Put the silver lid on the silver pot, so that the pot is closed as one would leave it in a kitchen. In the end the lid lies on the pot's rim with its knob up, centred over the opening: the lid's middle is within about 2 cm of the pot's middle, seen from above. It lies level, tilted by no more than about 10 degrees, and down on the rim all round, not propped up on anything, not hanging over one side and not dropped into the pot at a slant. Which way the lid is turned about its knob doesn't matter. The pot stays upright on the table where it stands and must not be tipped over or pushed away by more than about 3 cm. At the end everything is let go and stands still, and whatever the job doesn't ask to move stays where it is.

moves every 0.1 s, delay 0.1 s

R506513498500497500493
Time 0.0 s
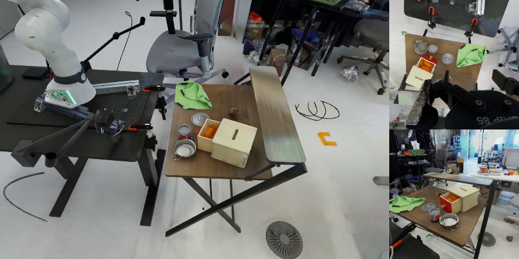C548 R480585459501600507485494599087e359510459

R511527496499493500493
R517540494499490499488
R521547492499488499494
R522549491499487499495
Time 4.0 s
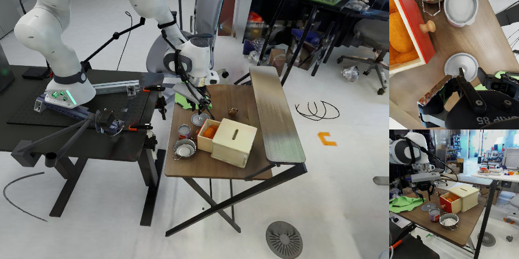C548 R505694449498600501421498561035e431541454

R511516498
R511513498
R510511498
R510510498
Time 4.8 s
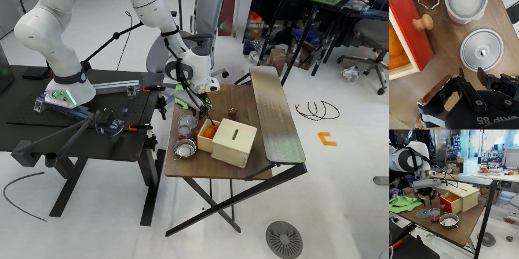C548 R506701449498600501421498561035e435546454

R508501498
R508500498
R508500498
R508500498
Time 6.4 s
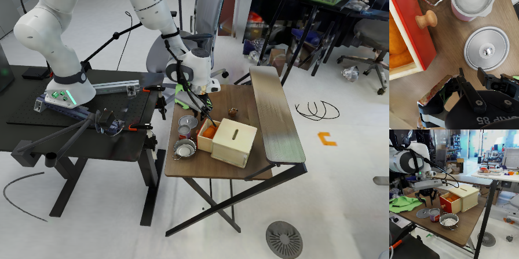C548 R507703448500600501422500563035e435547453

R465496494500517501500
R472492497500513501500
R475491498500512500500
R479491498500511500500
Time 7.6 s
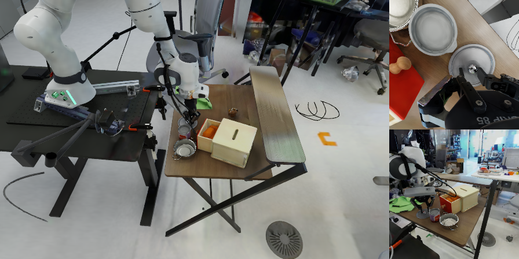C548 R496706446500600501435500576035e434546453

R493497500500504501500
R493497500500504501500
R493497500500504501500
R493497500500504501500
R494497500499503500500
R495497500
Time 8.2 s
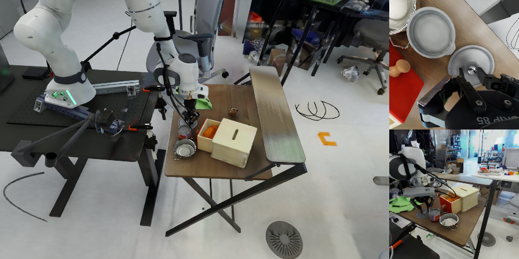C548 R495706446500600501437499578035e434546453

R497496501
R499496501
R500496500
R500497499
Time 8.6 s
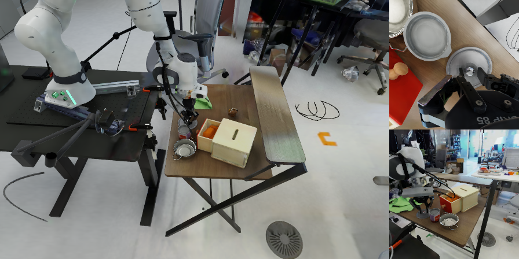C548 R494706446500600500438500578035e434545454

hold
hold
hold
hold
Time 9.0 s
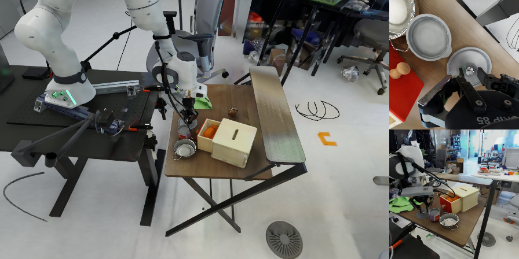C548 R494705446500600500438500578035e433544454

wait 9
R501501500501500500464
R501501500501500500464
R501501500501500500467
R501501500500500500477
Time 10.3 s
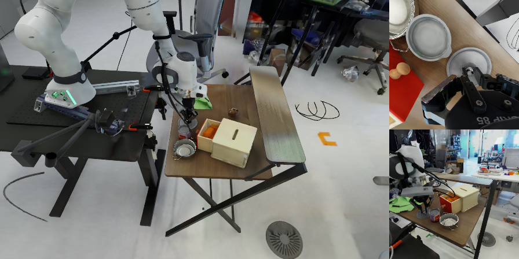C548 R494705446500600500438500579017e433544454

R501501500500500501483
R501501500500500501483
R501501500500500501483
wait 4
R500493502
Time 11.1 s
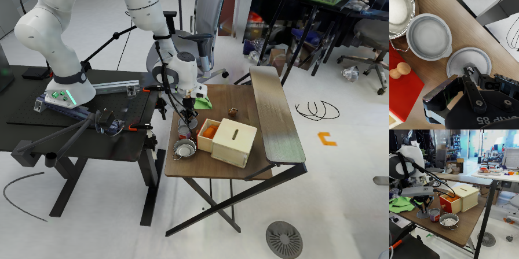C548 R494705446500600500438500579017e433544454

R500485504
R500472505
R499459505
R498443504
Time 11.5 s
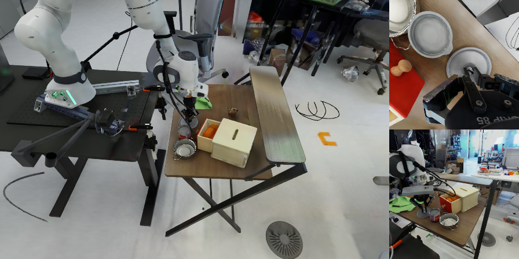C548 R496702447500600501438499578017e431542454

R495432503
R488429487
R482432472
R478450458
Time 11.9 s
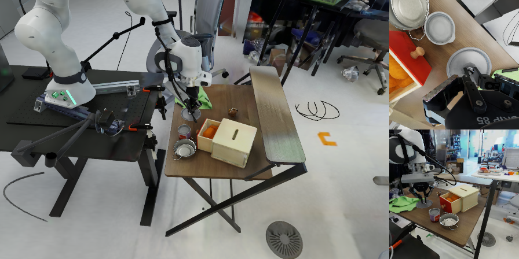C548 R498686445500600501439499579017e424534454

R476469451
R476485448
R478495449
R481499451
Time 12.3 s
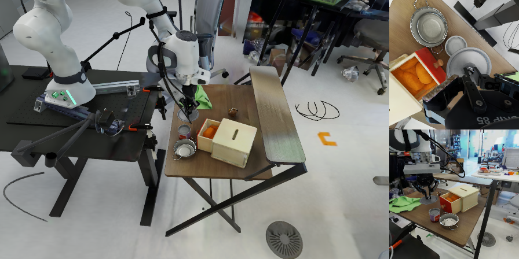C548 R494679430500600501439499580017e418528450

R484500453
R488506454
R492511457
R496514462
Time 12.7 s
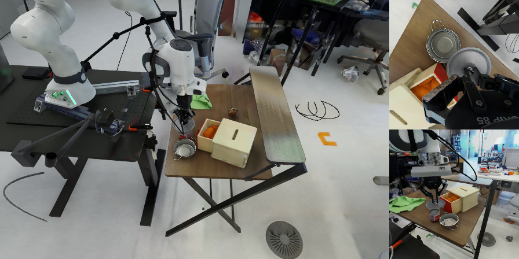C548 R490680416499600501439499579017e417529444

R500514469
R503513475
R504512480
R504510483
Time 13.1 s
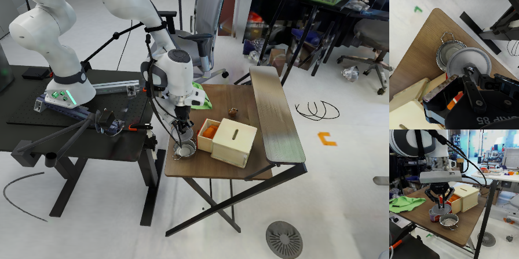C548 R489684408498600501439498579017e419532440

R504508485
R503507487
R503505488
R503505489
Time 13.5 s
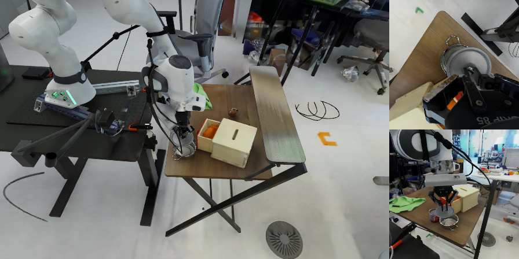C548 R489686405498600501439498579017e421534438

R503505489
R503504490
R503503493
R503502495
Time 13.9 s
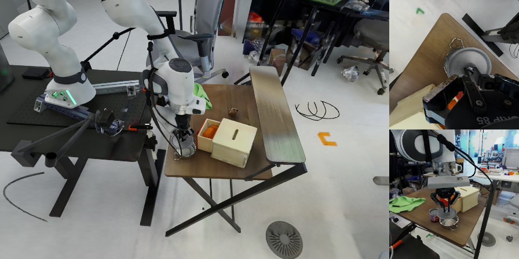C548 R490687402498600501439498579017e422535437

R503501497
R503500498
R502500498
R502500499
R502500499
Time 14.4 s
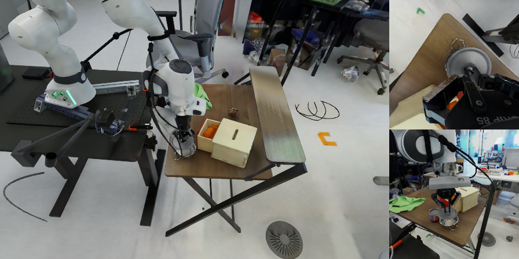C548 R490687402498600500438499579017e422535437

hold
hold
hold
hold
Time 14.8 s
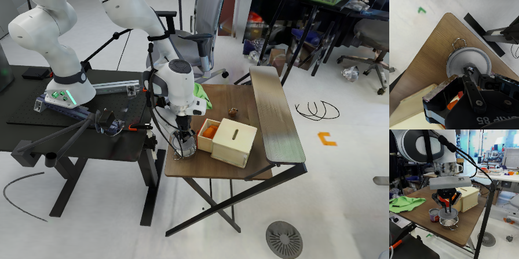C548 R491687401499600500438500579017e422535437

hold
hold
R501506498
R503514496
R505520495
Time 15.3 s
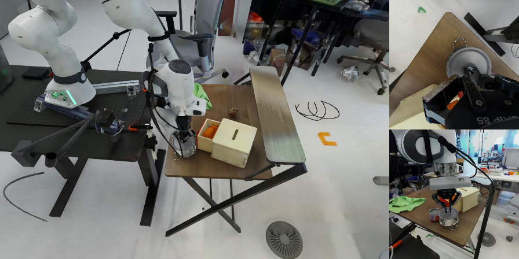C548 R490688401500600500438500579017e423536436

R508524495
R509523497
R508520500
R507515501
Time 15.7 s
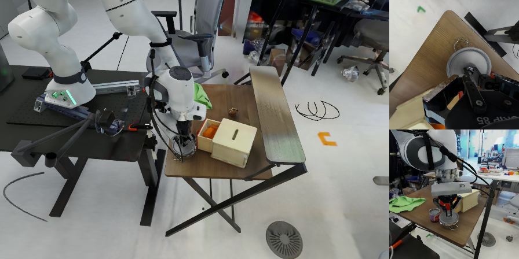C548 R491694401499600500438499579017e425540435

R506511500
R505507499
R505504498
R504502498
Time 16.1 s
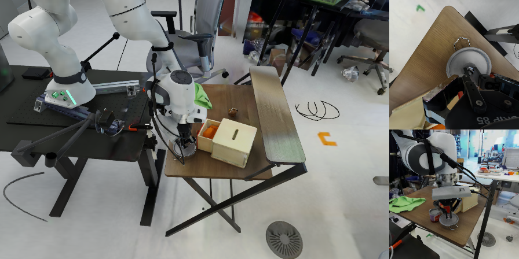C548 R491697401499600500438499578017e427542434

R504501498
R504500498
R504500498
R503500499500500500519
R502500499500500500519
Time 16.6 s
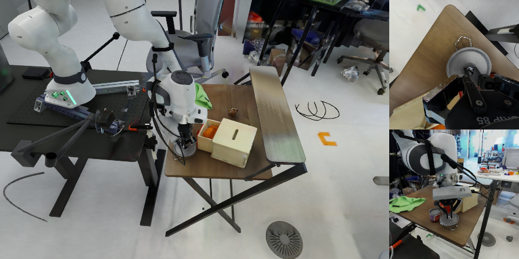C548 R492697401500600500438500578017e427543434

R500499500500500500519
R499498500501500500511
R499492501
R499485501
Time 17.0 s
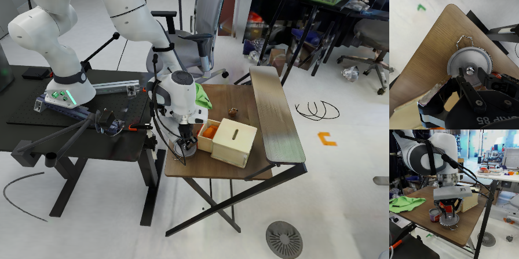C548 R493697400500600500438500579035e427542434

R498473501
R497462502
R495447503
R492437504
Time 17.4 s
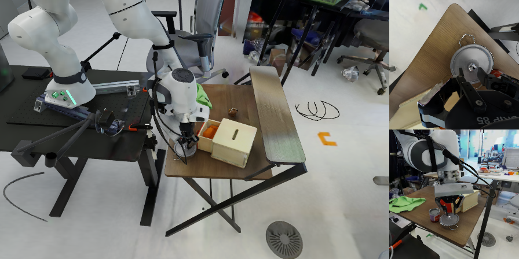C548 R495693400502600500438501579035e425540434

R489437505
R485440505
R482458505
R481474504499499503500
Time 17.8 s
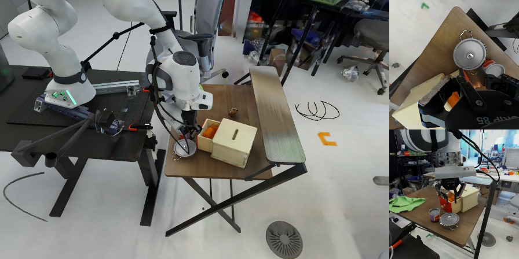C548 R497675400503600501438501579035e419532437

R481488504499499503500
R483495503499499503500
R484496503499499503500
R486495502499499503500
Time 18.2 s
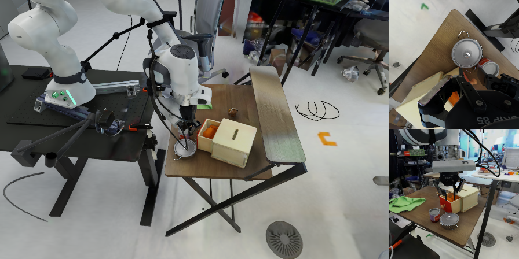C548 R495674400502600502439500579035e416529438

R488494501498499503500
R492494501
R496495502
R499497502
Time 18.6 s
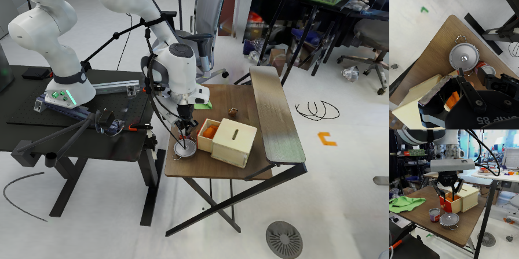C548 R492672400500600500437500578035e415528439

hold
hold
R501502499
R501502499
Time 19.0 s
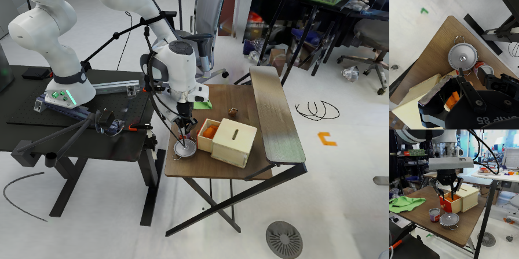C548 R492672401500600500438500578035e414528440

R501502499
R501502499
R501502499
R501502499
R501502499
R501502499
R501502499
R502502499
R502502499
R502501499
R502500499
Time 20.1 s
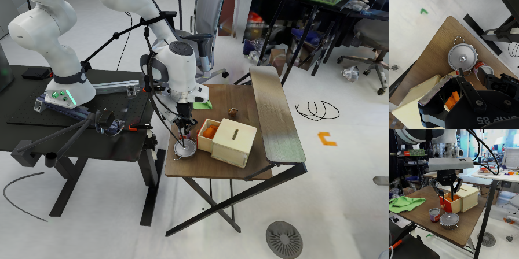C548 R492672401499600500438499578035e414528439

R503500499
R503500499
R503500499
hold
hold
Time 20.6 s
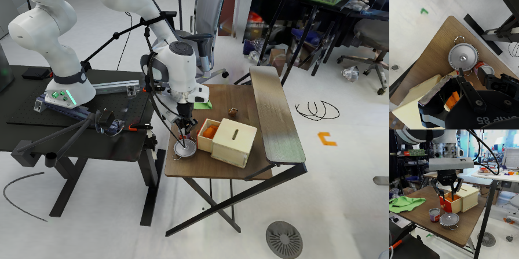C548 R492672401499600500438500578035e415528439

hold
hold
hold
hold
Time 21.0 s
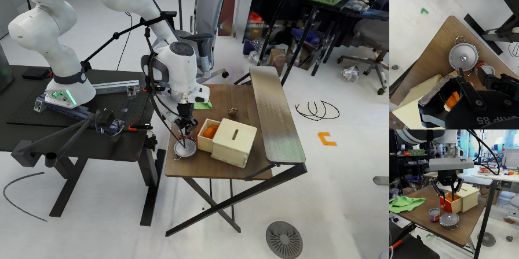C548 R493672401499600500438500578035e415528439

hold
hold
hold
hold
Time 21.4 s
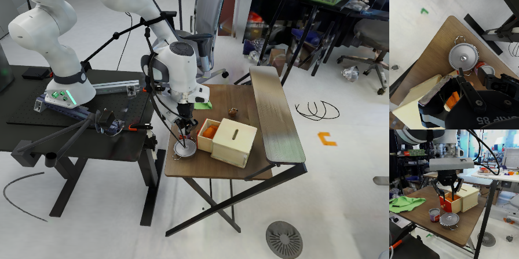C548 R493672401499600500438500578035e415528439

hold
hold
hold
hold
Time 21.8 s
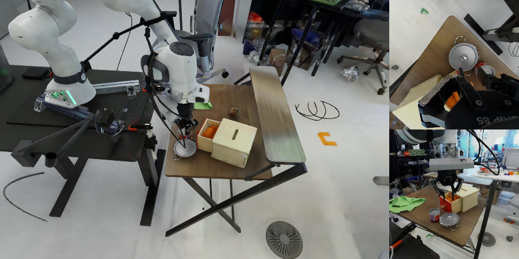C548 R493672401499600500438500578035e415528439

done
